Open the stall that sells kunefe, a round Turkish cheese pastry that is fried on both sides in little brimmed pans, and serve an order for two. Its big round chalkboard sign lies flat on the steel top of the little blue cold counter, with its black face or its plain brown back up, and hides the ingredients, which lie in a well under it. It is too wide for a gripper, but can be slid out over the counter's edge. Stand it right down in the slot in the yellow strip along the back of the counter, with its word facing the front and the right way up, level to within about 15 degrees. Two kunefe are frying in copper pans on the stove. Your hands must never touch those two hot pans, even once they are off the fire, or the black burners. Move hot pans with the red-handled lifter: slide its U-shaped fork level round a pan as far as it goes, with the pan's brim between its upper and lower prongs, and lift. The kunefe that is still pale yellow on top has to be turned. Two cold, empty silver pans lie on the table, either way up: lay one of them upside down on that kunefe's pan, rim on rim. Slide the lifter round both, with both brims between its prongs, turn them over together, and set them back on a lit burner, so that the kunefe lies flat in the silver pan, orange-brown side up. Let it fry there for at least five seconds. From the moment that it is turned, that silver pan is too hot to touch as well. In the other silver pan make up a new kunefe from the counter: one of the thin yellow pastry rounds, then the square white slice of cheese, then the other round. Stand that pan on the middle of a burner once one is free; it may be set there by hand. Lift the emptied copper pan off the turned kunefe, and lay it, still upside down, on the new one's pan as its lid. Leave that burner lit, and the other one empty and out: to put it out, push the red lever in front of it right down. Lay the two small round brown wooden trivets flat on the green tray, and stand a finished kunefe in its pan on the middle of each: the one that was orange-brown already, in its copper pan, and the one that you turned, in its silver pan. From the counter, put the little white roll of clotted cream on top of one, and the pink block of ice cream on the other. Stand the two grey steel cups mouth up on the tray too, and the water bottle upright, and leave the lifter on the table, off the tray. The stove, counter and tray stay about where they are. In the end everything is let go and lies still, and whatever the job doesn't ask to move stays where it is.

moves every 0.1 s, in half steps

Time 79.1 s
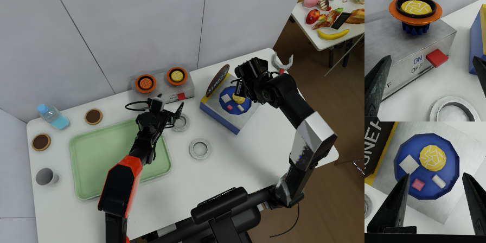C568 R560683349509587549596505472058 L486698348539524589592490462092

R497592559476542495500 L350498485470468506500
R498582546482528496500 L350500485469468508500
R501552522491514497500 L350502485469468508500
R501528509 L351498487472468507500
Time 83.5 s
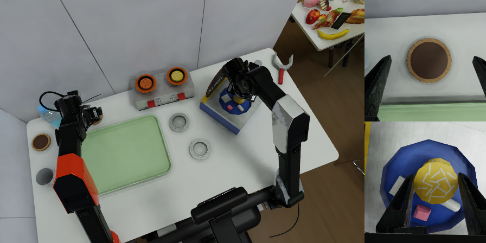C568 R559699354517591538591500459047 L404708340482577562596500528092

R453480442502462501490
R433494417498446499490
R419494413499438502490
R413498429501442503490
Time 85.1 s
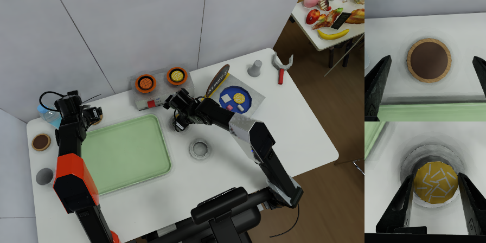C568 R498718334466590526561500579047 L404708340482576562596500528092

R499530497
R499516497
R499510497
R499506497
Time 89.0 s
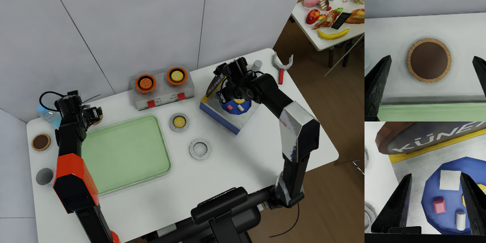C568 R543695353474587541585501552053 L405708340482576562596500528092

R551516519504510501500
R519520505
R509516499
R504504500
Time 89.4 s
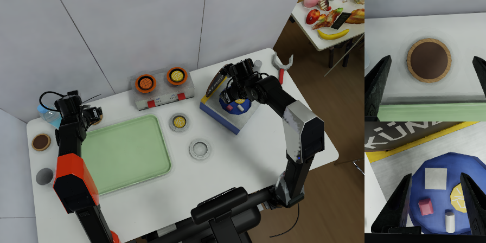C568 R546698355475587542586501550053 L405708340482576562596500528092

R504498500
R504496501
R504496501
R504496501
R504496501
hold
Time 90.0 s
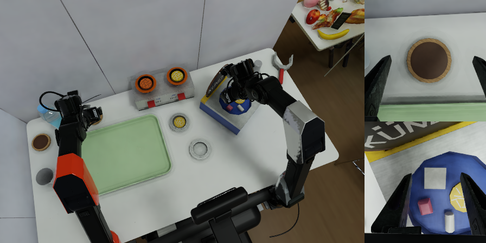C568 R547698355475587543587501550053 L405708340482576562596500528092

hold
hold
hold
R500512500500500500488
R502522501500500500488
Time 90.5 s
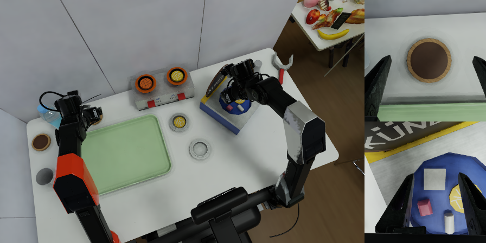C568 R547699355475587543587500550045 L405708340482576562596500528092

R503544499498500499493
R502558501
R501552498
R501540496
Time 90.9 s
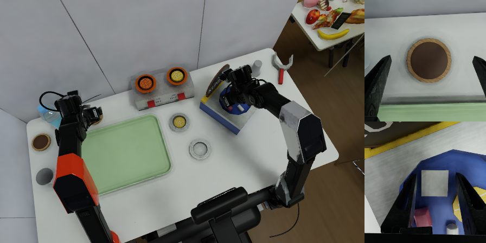C568 R547707355475586544587500550041 L405708340482576562596500528092

R501522498
R501512498
R500506500
R500506500
R500504500
R499504502
R500504500
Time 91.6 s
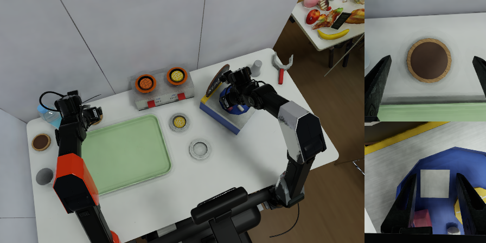C568 R547709355475587543587500550041 L405708340482576562596500528092

hold
hold
hold
R500502500500500500480
R500502500500500500480
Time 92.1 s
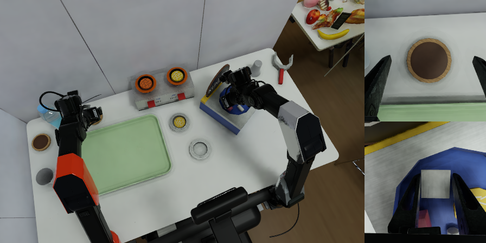C568 R547709355475587543587500550032 L405708340482576562596500528092

R498502499500500500489
R498502499500500500491
R498502499500500500491
R500502500500500500491
hold
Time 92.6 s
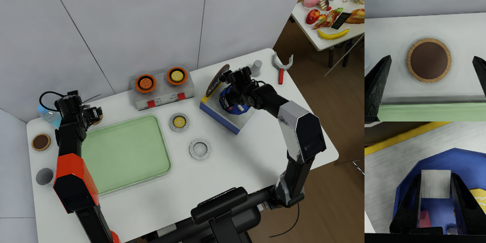C568 R547709355475586543587500550031 L405708340482576562596500528092

hold
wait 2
R501486498
R501472498
R495450492
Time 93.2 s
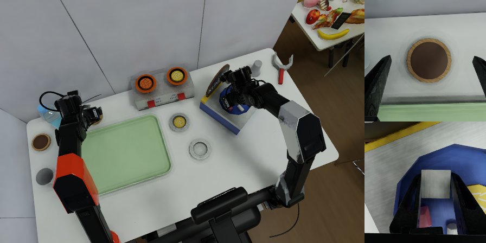C568 R548707354476588541587500550031 L405708340482576562596500528092

R489428490503498503490
R473440458503490503490
R461458432508486503490
R438478413504480501490
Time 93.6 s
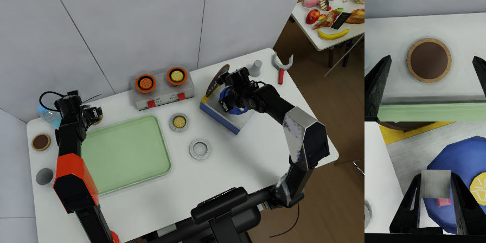C568 R542701345473588540583500556031 L405708340482576562596500528092

R423486414503478503490
R422486441503482503490
R431488462504486501490
R415504481504484501490
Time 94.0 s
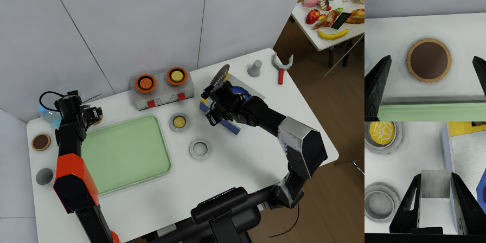C568 R527700334468587537576500565031 L405708340482576562596500528092

R393526484502478501490
R389552493502478501490
R398564505501480503490
R407566510501482503490
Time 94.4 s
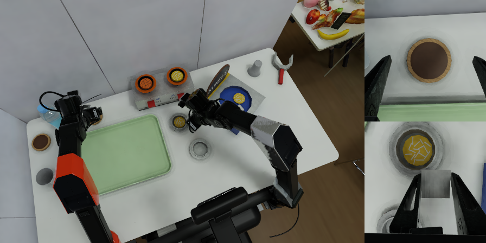C568 R508710333463587532566501575031 L405708340482576562596500528092

R409564511502482501490
R438556507502486501490
R466550505501494503490
R490530505
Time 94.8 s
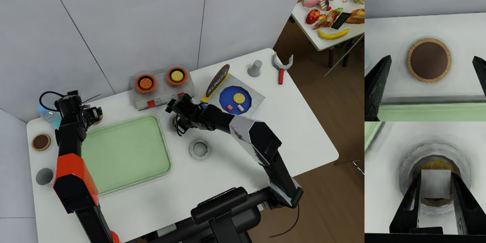C568 R498722334461587530561500580031 L405708340482576562596500528092

R495516502
R497502503
R497496501
R497494501
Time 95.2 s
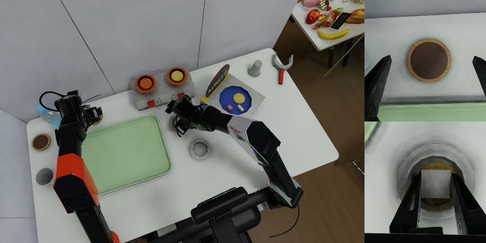C568 R497724334460587530561500580031 L405708340482576562596500528092

R497494501
R499494502
R499494502
R497494501
R497494501
R500494500
R500496500
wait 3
R500498500500500500514
R500498500500500500507
hold
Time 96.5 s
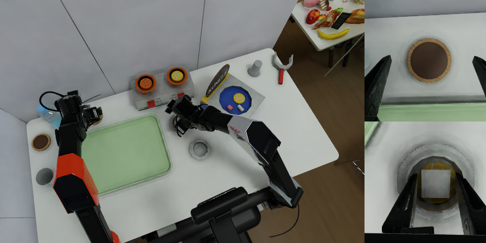C568 R497723334460587530561500580039 L405708340482576562596500528092

hold
hold
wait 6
R500484500
R500470500
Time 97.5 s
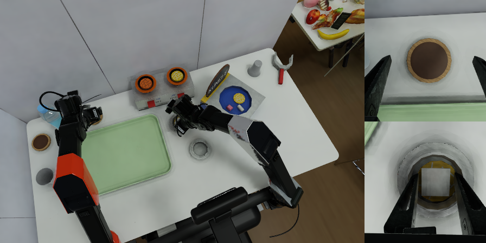C568 R498722334461587530561500580038 L405708340482576562596500528092

R514436507500512500500
R531414514500522500500
R560392527499542502500
R583386535499556502500
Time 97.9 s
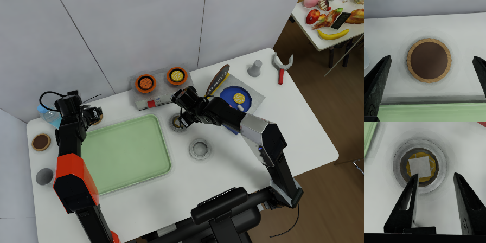C568 R506707337469588535576501565038 L405708340482576562596500528092

R604404541498562499500
R613422542498564499500
R617458541496560499500
R613482540496554499500
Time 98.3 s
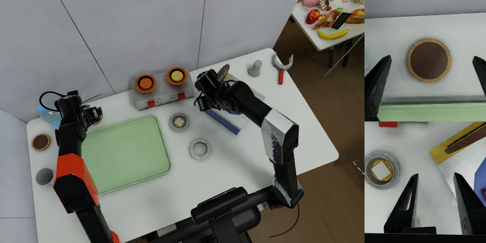C568 R528694345486589544596502527038 L405708340482576562596500528092

R626498540494556498500
R636506542494560498500
R628504539495558496500
R613502534495550496500
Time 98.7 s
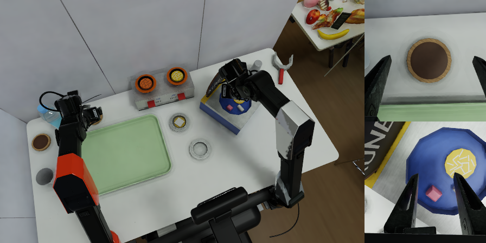C568 R553694352505590543599501487038 L405708340482576562596500528092

R575512523496532499500
R545526517498520499500
R519530507498510499500
R508522503
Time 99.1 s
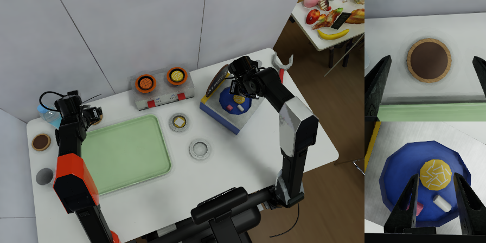C568 R561697355510591540597500475038 L405708340482576562596500528092

R504510501
R502504501
hold
hold
hold
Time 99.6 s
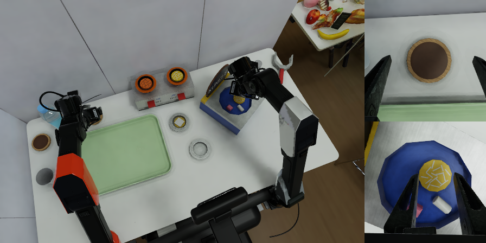C568 R561698355510591540597500475038 L405708340482576562596500528092

R502512501501500498521
R502522501501500498521
R503544499498500499513
R501558498
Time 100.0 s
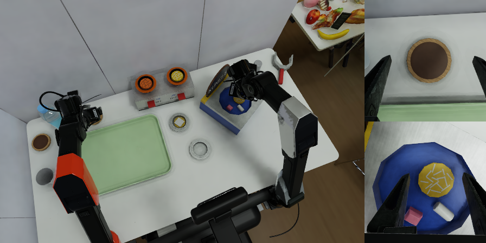C568 R561703356510590541597501474058 L405708340482576562596500528092

R501552496
R502536494
R501516498
R501506498
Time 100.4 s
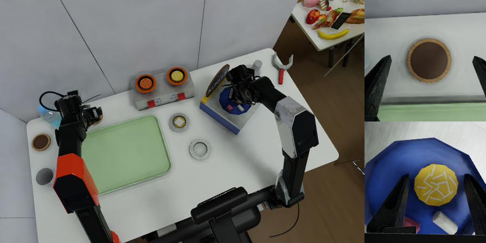C568 R561709355511591541597500474059 L405708340482576562596500528092

hold
hold
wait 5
R500502500500500500478
R500502500500500500478
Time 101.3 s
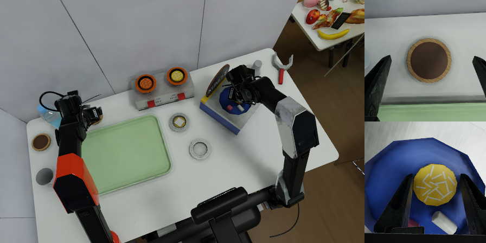C568 R562709355511591541597500474049 L405708340482576562596500528092

R498502499500500500487
R498502499500500500491
R498502499500500500491
R500502500500500500491
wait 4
R500488500
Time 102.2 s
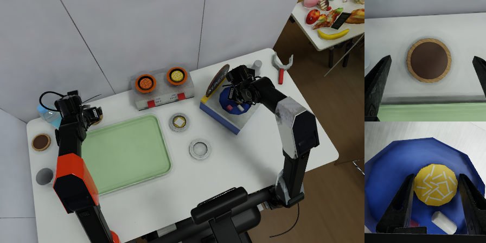C568 R562709355511591541597500474047 L405708340482576562596500528092

R500474500
R499450502
R498428506
R475444499504488501490
